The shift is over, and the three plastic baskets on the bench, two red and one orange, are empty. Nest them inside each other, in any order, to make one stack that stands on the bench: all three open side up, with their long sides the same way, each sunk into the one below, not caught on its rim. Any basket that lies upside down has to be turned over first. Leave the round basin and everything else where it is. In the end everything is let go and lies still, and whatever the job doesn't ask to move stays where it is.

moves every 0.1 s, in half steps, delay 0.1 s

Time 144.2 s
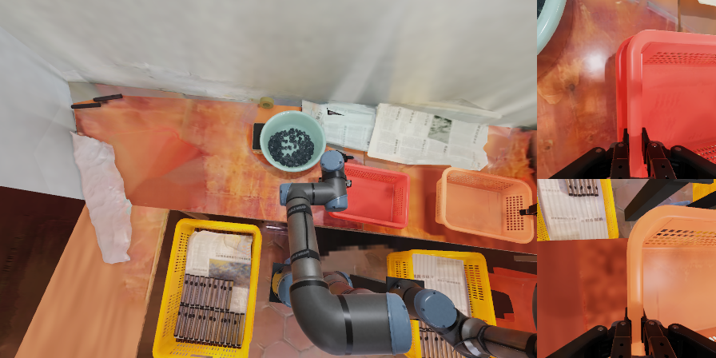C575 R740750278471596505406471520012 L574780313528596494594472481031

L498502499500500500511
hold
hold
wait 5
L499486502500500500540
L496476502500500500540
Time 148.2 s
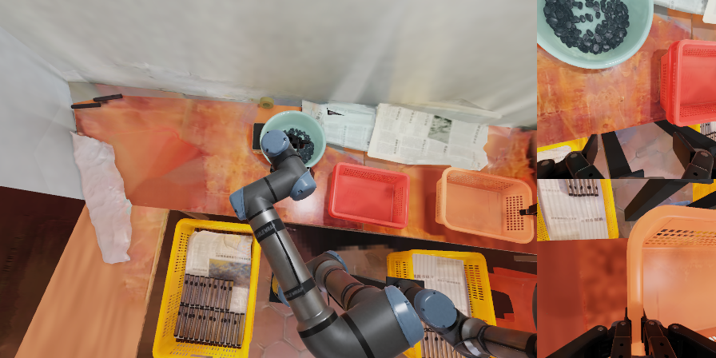C575 R740750278471596505406471520012 L526740312528596494594472481088

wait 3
R488500508
R455500530498500499490
R404498564
R342498593498500496490
R280498616
R312500592
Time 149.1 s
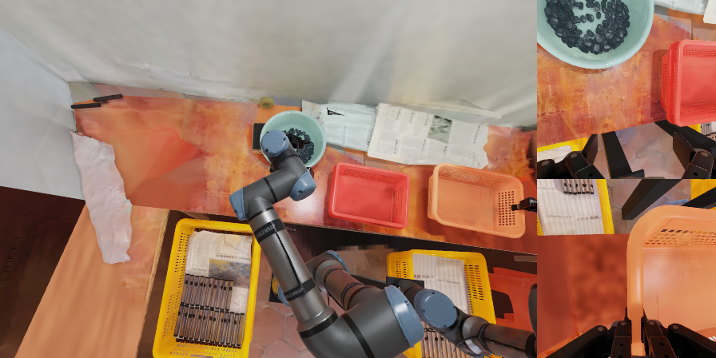C575 R731750285472596504406471520012 L526740312528596494594472481088

R272502591500500497490
R241504578
R286504558
R256506544
R242510526
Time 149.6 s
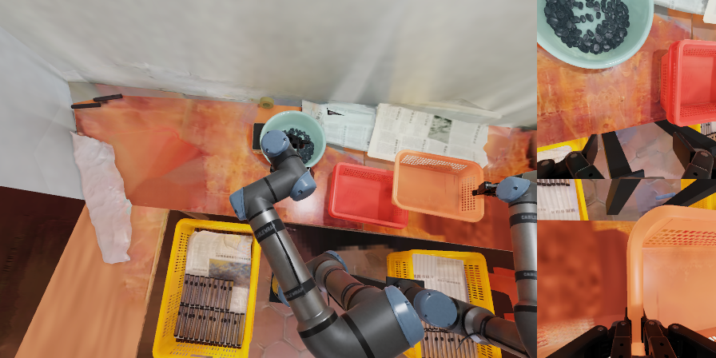C575 R697750299473596504406473520012 L526740312528596494594472481088

R293508515
R285510498500498503490
R296512484
R310512477501498506490
R345512475
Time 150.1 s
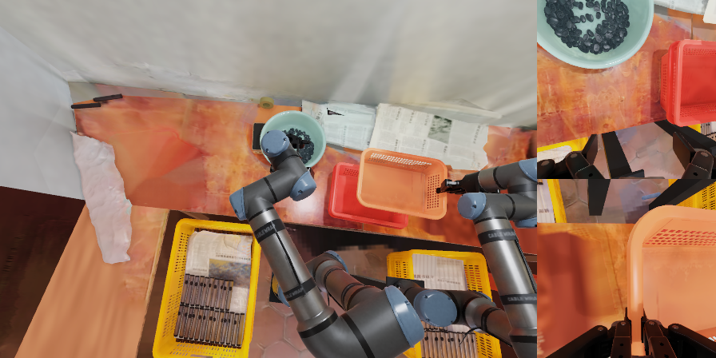C575 R660752301473596504406472519012 L526740312528596494594472481088

R395508480
R437506485
R468502492
R485502496
R493500499
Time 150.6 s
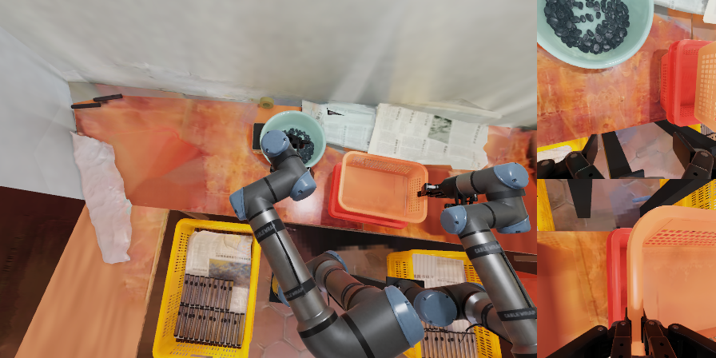C575 R648753298471596504406471519012 L526740312528596494594472481088

R496500499
hold
hold
hold
hold
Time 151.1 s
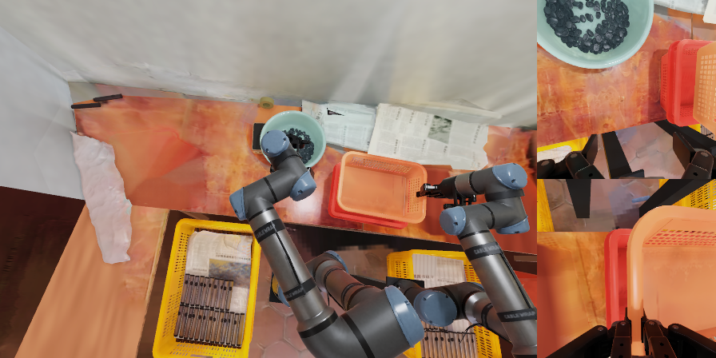C575 R647753298471596504406471519012 L526740312528596494594472481088

hold
R503512500
R504524498
R507536498
R507536498
R504542498
R503544500
R503546500
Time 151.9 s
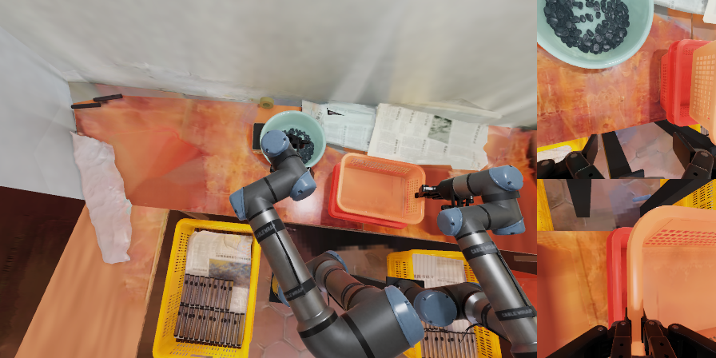C575 R648757298471596504406471519012 L526740312528596494594472481088

R503548500
R501548498
R500544500
R500538500
R500532500
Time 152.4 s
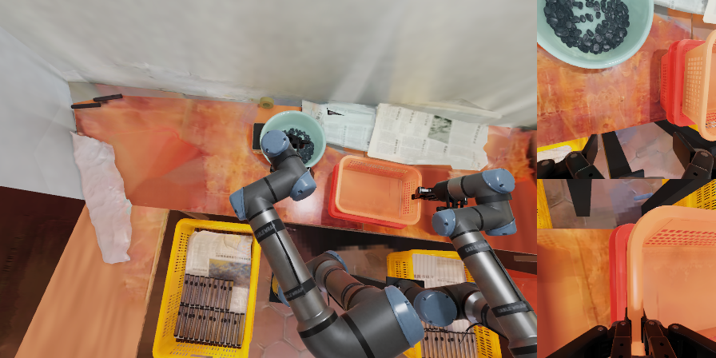C575 R648764298471596504406471519012 L526740312528596494594472481088

R500526500
R500522500
R500516500500500500530
R500510500500500500530
R500506500500500500530
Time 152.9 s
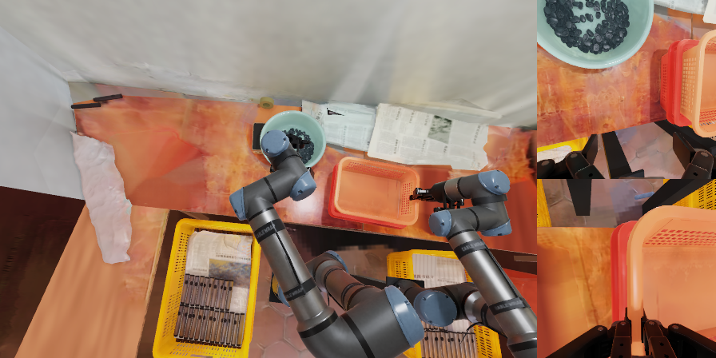C575 R648768298471596504406471519012 L526740312528596494594472481088

R500504500500500500530
R500504500500500500524
R500502500500500500509
hold
hold
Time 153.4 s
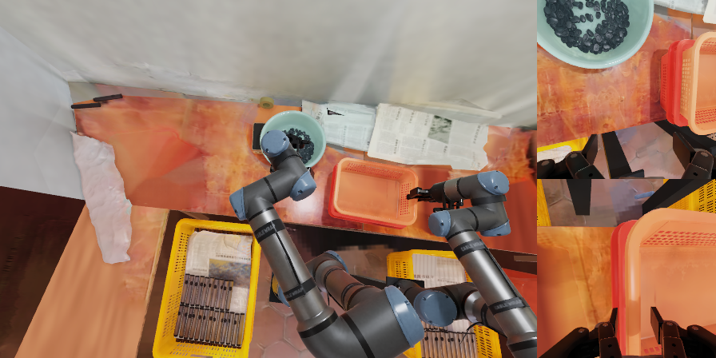C575 R648768298471596505406471519042 L526740312528596494594472481088

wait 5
R506488499500500500540
R508478499500500500540
R511466499500500500540
R513456500501500498540
R514452499501500498535
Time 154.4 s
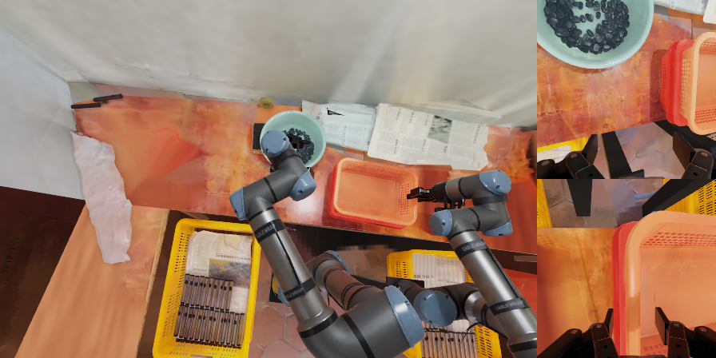C575 R649766297471596504406471519067 L526740312528596494594472481088

R514450499501500498520
R513462500501500498506
R508472499500500500506
R504484501
R503490503
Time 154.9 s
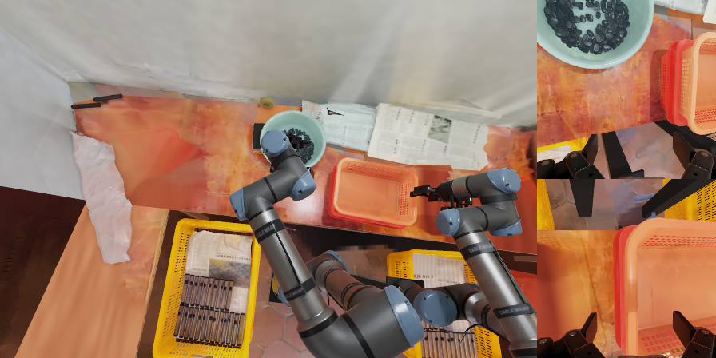C575 R650761297471596504406471519087 L526740312528596494594472481088

R502494501
R502496501
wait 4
R505486504
R522450510
R546402514
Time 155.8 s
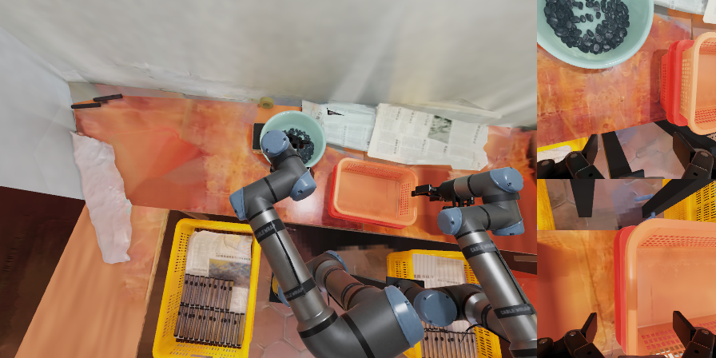C575 R651759298471596504406471519087 L526740312528596494594472481088

R568352514
R583320505
R586314495
R573342487
R550390486
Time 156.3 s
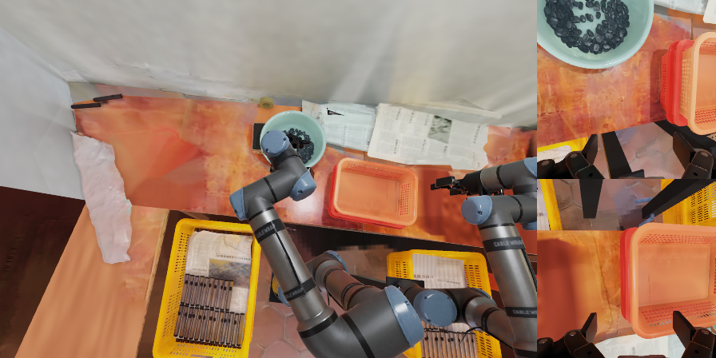C575 R660739299471596504406471519087 L526740312528596494594472481088

R530432488
R516466493
R508484496
R504492498
hold
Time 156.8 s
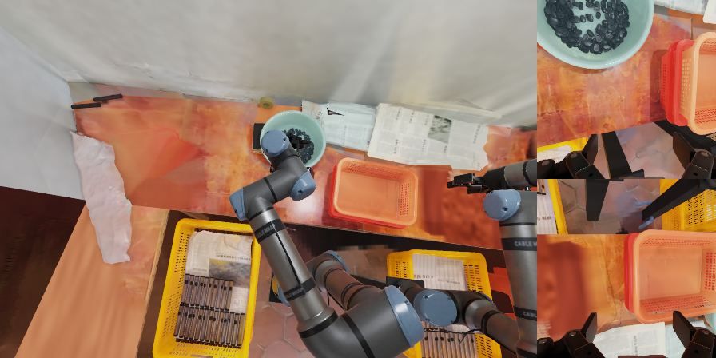C575 R665728298471596504406471519087 L526740312528596494594472481088

hold
hold
hold
hold
hold
